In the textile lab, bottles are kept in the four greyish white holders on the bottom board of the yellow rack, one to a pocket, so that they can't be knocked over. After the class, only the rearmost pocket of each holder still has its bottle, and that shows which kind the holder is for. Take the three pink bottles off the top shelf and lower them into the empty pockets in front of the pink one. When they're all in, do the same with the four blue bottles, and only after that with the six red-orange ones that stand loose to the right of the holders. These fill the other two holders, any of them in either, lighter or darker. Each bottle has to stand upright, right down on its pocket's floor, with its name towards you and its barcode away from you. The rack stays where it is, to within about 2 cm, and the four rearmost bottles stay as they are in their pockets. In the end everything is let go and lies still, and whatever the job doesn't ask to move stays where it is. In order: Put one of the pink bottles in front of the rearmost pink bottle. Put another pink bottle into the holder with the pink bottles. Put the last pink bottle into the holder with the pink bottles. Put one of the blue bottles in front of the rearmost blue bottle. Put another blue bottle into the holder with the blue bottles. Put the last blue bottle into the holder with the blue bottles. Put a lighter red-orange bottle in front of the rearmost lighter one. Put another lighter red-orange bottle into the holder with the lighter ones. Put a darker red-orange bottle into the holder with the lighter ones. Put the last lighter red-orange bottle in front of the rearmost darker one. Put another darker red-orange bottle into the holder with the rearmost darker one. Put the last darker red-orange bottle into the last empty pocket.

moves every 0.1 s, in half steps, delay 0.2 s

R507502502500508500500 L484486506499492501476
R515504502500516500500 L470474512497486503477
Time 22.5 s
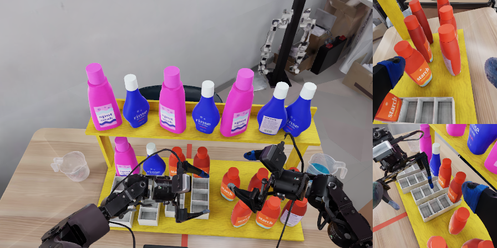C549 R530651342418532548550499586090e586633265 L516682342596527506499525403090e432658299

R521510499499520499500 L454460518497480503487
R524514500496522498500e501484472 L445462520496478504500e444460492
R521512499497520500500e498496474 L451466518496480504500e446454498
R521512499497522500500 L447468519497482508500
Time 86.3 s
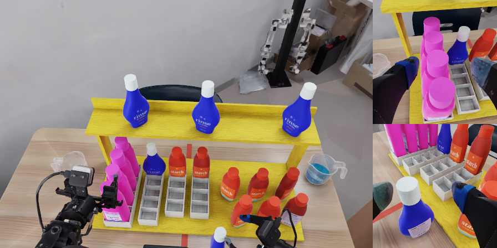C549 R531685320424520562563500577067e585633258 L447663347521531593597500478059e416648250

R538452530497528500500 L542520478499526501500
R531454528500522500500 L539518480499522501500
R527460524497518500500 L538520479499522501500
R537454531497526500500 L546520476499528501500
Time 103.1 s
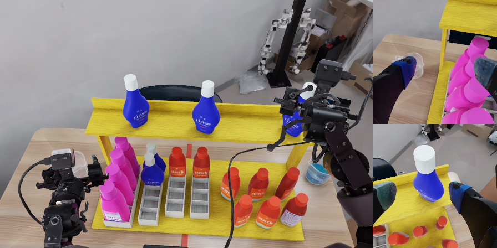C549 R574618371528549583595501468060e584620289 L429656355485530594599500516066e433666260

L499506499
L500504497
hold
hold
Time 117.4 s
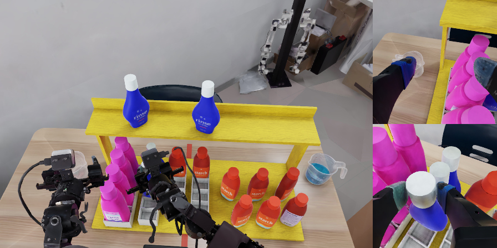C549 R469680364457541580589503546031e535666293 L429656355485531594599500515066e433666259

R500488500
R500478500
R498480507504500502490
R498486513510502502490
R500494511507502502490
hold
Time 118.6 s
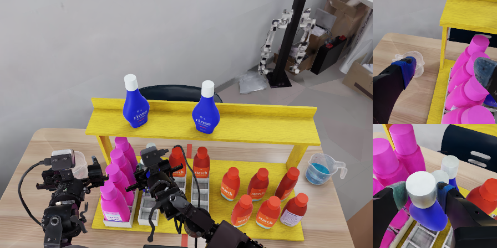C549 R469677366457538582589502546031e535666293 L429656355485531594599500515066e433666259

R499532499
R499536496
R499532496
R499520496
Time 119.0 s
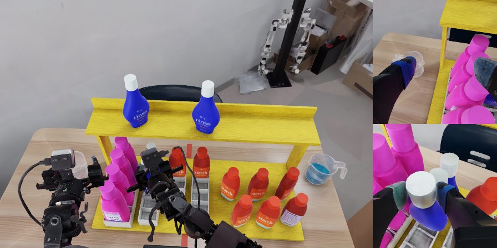C549 R469680366458538582589502545031e534666292 L429656355485531594599500515066e433666259

R500516497
R497514497
R499518499
R499520499
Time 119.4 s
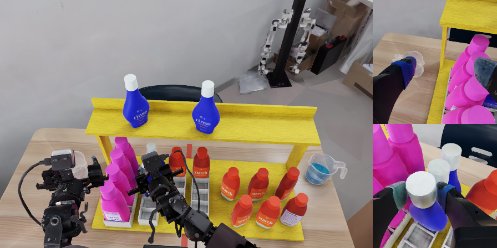C549 R469684366458538582589502545031e534666292 L429656355485531594599500515066e433666259

R499520499
R500514497
R500506497e505496506
Re507496507
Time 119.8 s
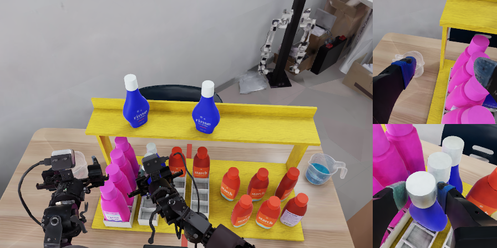C549 R469687366457538582589501546031e533667291 L429656355485531594599500515066e433666259

hold
hold
hold
hold
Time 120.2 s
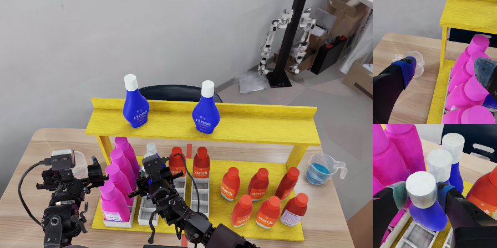C549 R469688366458539582589502545031e534666292 L429656355485531594599500515066e433666259

hold
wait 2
R500500500500500500537 L519492509501506501493
R501500501500500500537 L539484516500512500493
R516494485500504500532 L556472522500516500495
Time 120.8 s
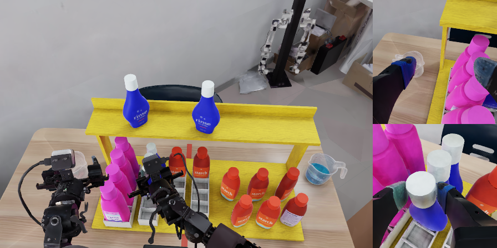C549 R469687366457538582589502545033e534666292 L429657355486532594599500515065e433666260

R535500465496508498512 L558464525503516500500
R551496458497510500500 L564462525504516502500
R561500457496510498500 L563464524503516500500
R569496469497512497500 L566462521503516500500
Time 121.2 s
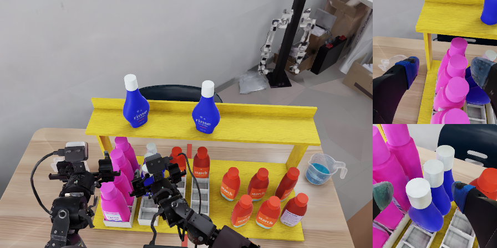C549 R473682364460534585591502542067e538667290 L440653359495533594600500505059e432666267

R573496476497514497500e533512448 L562460519504514502500
R574496483496514498500e525512442 L566460518504514502500
R577498483496514501500 L564462517503512500500
R577496486497514500500 L569462515504512499500
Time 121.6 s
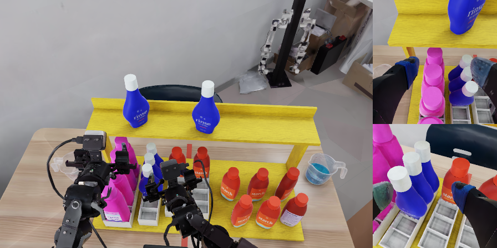C549 R485678359467533588594501535067e546668283 L452648362505534594600501495059e432667277

R577496486496514498500 L567460514504512499500
R577494489496514498500e515502448 L567462514501512499500
R577496489496514498500e509504442 L566462515501512499500
R578498485496518501500 L567462514503512497500
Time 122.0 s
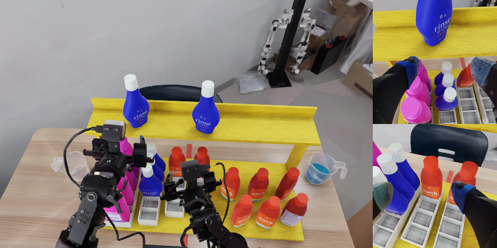C549 R499674357474532591596501527067e552668276 L464642364512534593599502487059e436666288

R576496485497516500500 L567462514503510497500
R577496486497514497500 L569464513501510499500
R576494487496514498500e512492457 L570464514501512499500e530474554
R576492487497514500500e506494454 L570462514503512497500e531470551
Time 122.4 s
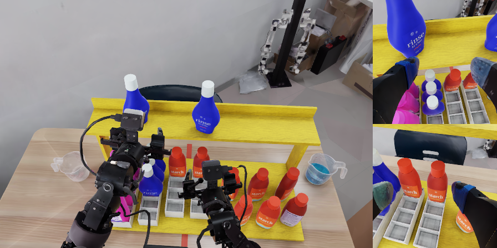C549 R513671356484531594599501517067e555668268 L477637367518534592598502480059e442663298

R577494486497516500500 L569464513503510500500
R576496485496514498500 L570464511501510499500
R576494485496514498500 L570464511501512499500
R574492486499514499500e510488466 L569464513501512499500
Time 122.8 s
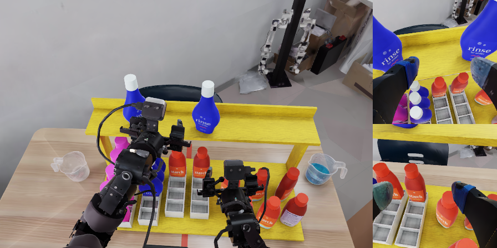C549 R527667354493530595600501507067e558666261 L489632369524534591596501473059e448658307

R574490486499514499500e504490466 L569466510500510500500e528458539
R576492485497516500500 L569466510500510500500e524454538
R574490483496514498500 L566464510501512501500
R546498488496508498500 L541474506503508500500
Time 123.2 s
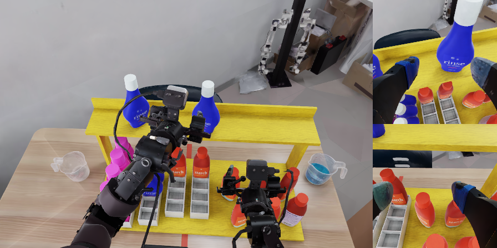C549 R541663352502528596600501498067e561663256 L502626372530535588595501467059e455652314

R540498487496508498500 L520486501
R539498486494508500500 L507496499e488488508
R544494486496510498500 L504498499e486486508
R527502488494506500500 L497496503
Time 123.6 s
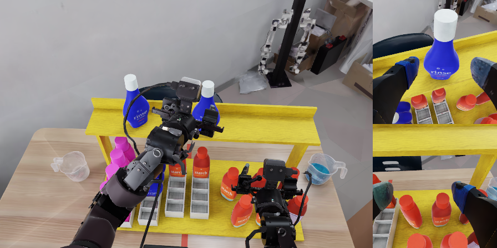C549 R551660351508527596600501492067e563661253 L508623372534535587593500463059e458648317

R522504488494504500500 L497496503
R522504488494504500500e495498488
R523504490494504500500e495500488
R519504491496504501500
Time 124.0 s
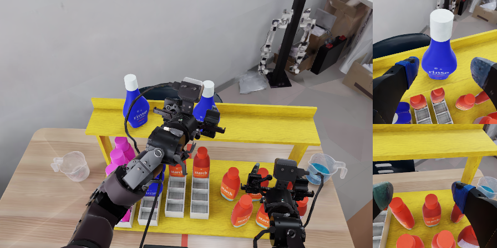C549 R556657349512527596599501488067e564660251 L509623372535535587593501463059e457647318

R516506491496504501500
R513506491496504501500
R515506489493504501500 Le491492505
R514506492493504501500 Le491492505
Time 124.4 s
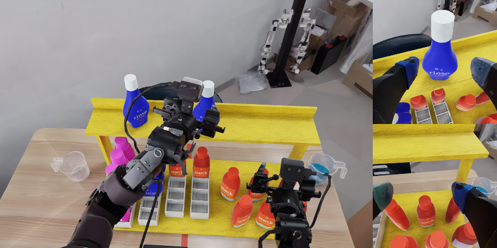C549 R559655348515527595599500485067e564660250 L509623372534534587593501463059e456646318

R510508493
R504512496
R502512496
R503512494
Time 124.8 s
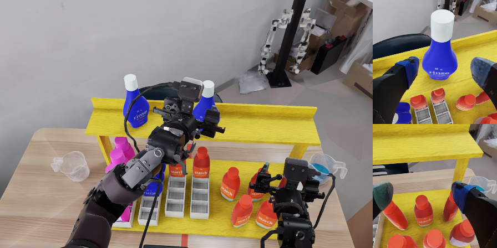C549 R561655347516527595599500483067e564659249 L509623372534535587593501463059e455646319

R503512494
R502514496
R501510499
R501506499
hold
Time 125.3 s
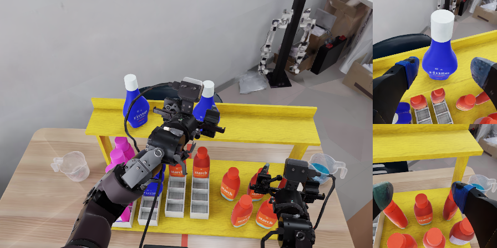C549 R561655347516528594599500483067e564659249 L509623372534535587593501463059e455645319

hold
hold
hold
L510500523
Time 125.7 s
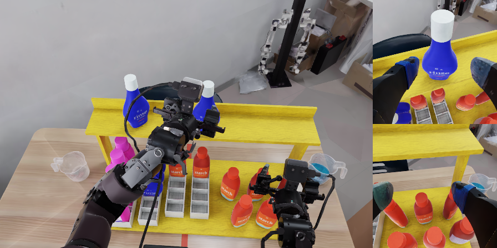C549 R561656347516529594599500483067e564659249 L509623372534535587593501463059e455645319

L517500542
L518500538
L517496530
L516496526
L513496523
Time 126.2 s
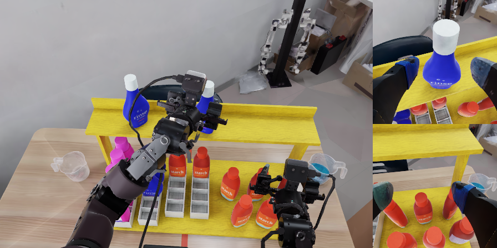C549 R561656347516529594599500483067e564659249 L510623379533535588593502464059e457644319

L513496518e502482509
L511496515e500482508
L507496513
L502498514
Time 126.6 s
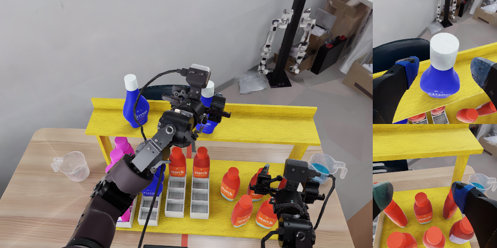C549 R561656347516529594599500483067e564659249 L513623384535535587593501463059e459642321

L507498513
L510498510
L508498503
L506498500
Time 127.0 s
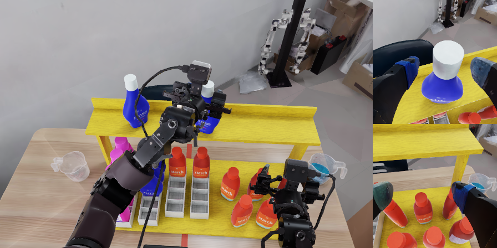C549 R561656347516529594599500483067e564659249 L513623387533535588593501464059e460640321

L504498499
L504498499
L504498499
L504498499
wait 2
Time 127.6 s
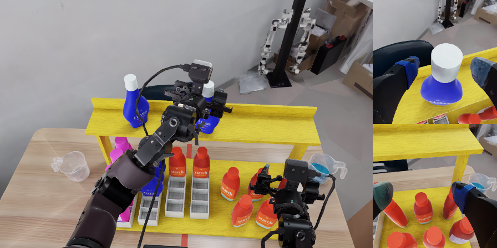C549 R561656347516529594599500483067e564659249 L514623387534535588593501464059e460640321

hold
hold
L500500500500500500460
L500500500500500500460
L500500500500500500460
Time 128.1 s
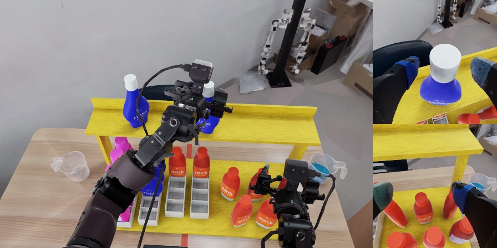C549 R561656347516529594599500483067e564659249 L514623387534535587593501463059e460640321

L500500500500500500469
L500500500500500500469
L500500500500500500469
L500490500
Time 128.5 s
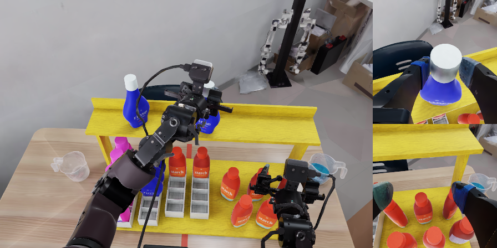C549 R561656347516529594599500483067e564659249 L514623387534535587593501463031e460640321

L500480500
L492472483
L484468468
L471462456507502499490
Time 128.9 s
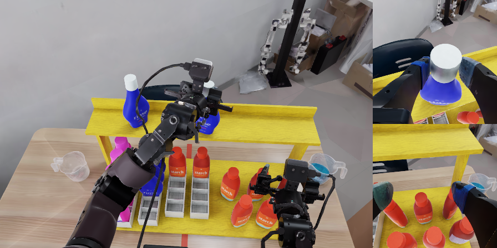C549 R561656347516529594599500483067e564659249 L514623386534537586593501463031e460639322

L458466454507502499490e450492502
L451476453506500497490e443500498
L445488453
L445508461506498500490
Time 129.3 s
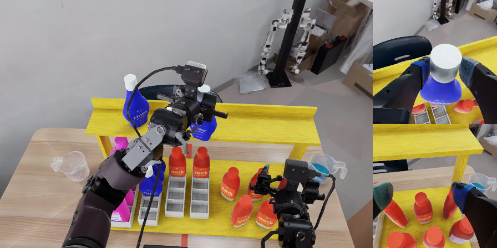C549 R561656347516529594599500483067e564659249 L511619378537537585592500460031e456638322

L442524469506496500490
L446544477503492500490
L450552481501490499490
L454556483501488499490e476558454
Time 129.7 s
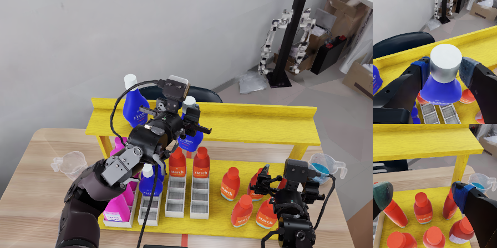C549 R561656347516529594599500483067e564659249 L501621369537536586592501460031e445643318

L458558481503488500490e485560448
L464562479500486500490
L467564476500486500490
L468560475503486500490e493554433
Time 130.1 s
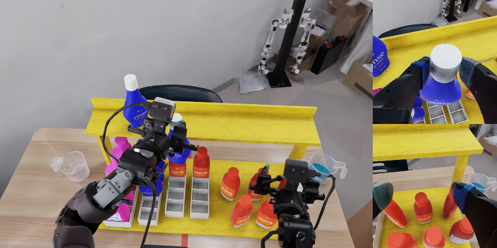C549 R561656347516529594599500483067e564659249 L493632365531536588594501467031e440653310

L467560473503486500490e500556424
L471564469499486499490
L474562469499488499490
L473560471501488501490e501536412
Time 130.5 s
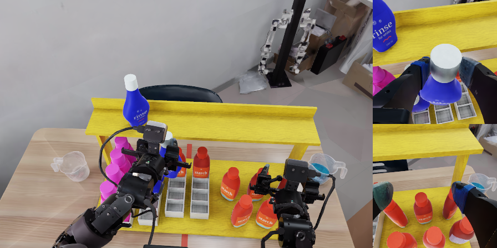C549 R561656347516529594599500483067e564659249 L487644361522536591597501476031e438662297

L469560472501486501490e508534403
L470564471500484497490
L470564471499486499490
L465564480501486501490
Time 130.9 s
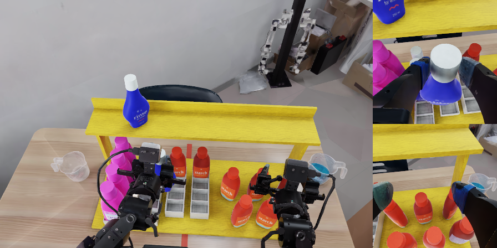C549 R561656347516529594599500483067e564659249 L482656356514536592599502484031e438668282

L464562487500488503490e513506420
L473540492500492503490e529508435
L476532498499490499490
L480526505501492499490
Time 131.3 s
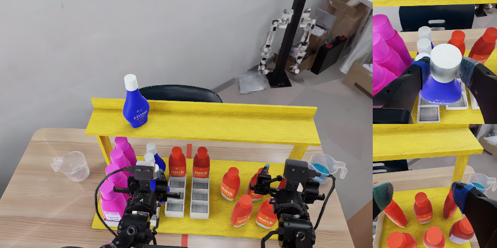C549 R561656347516529594599500483067e564659249 L477668353507536593600502491031e437669269

L477526508503492500490e525504471
L481516506503494500490e531504471
L484512506503492497490
L488508508
